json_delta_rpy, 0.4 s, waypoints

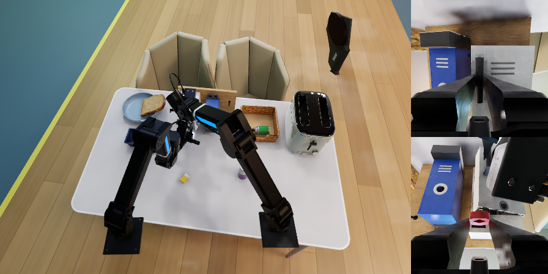R 504 22 233, 65 -12 -75, 16 99 -2, 28. L 491 41 111, 84 -45 -29, 47 88 0, 11. Camera -191 -28 1101, 54 0 -84, -4 -100 -3

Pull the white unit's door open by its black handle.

{"right": {"position": {"x": 1.1, "y": -1.1, "z": 1.0}, "rotation": {"roll": 0.6, "pitch": -1.1, "yaw": -0.5}, "grip": 0.00}, "left": {"position": {"x": -11.1, "y": 36.0, "z": -1.9}, "rotation": {"roll": 0.6, "pitch": 0.5, "yaw": -7.4}, "grip": 0.00}}
